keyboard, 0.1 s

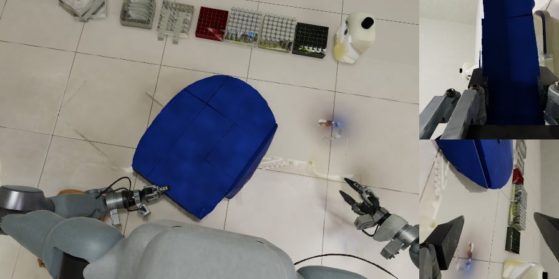R 453 1042 62, -56 46 69, -9 -86 50, 74. L -139 1187 61, 96 17 22, -12 97 -23, 34. Camera 1331, 0 98 21, 100 0 0

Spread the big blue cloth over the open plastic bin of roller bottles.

L> f4 i1 x34
